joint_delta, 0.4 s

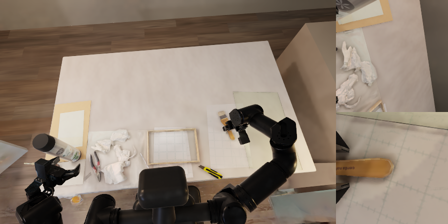R joints 73 -122 -39 -84 68 -48 6, 426 -428 16, 11 2 -99, -21 98 -1, 47. L joints 36 29 74 -153 27 76 -67, 255 435 253, 74 -32 -59, -38 -92 2, 107. Camera 63 -27 1184, 40 -2 -92, -8 -100 -1

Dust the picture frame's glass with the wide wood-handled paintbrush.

R496502500498500496501453
